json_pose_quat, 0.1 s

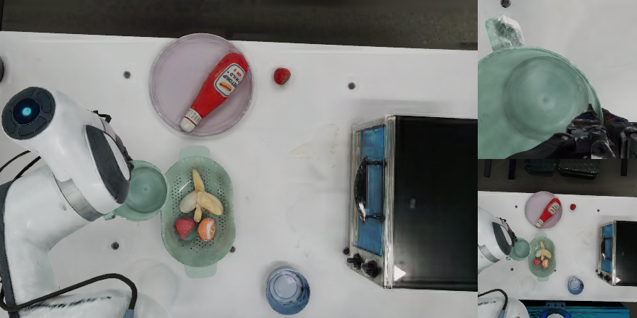R 529 235 199, -12 -4 -99, 92 38 -12, 5. Camera 509 24 1058, 4 -3 -100, 2 -100 3
{"arm": {"position": [0.529, 0.235, 0.199], "rotation": [0.036, -0.556, -0.828, 0.051], "gripper": 0.005}}

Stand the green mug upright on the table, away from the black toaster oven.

{"arm": {"position": [0.523, 0.268, 0.199], "rotation": [0.036, -0.557, -0.828, 0.052], "gripper": 0.000}}
